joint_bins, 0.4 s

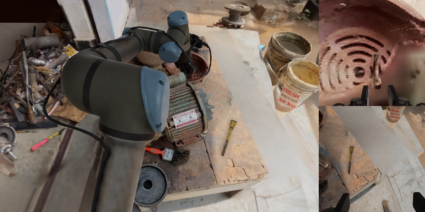R joints -73 -54 -110 -78 83 15, 376 -277 439, 49 1 -87, 1 -100 0, 87. L joints -81 -139 -66 -62 79 30, 811 150 38, 10 -21 -97, -39 -91 16, 29. Camera 137 -13 781, 51 23 -83, 42 -91 0

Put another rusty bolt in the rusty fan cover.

128 128 128 128 128 128 255 129 164 98 123 155 116 86
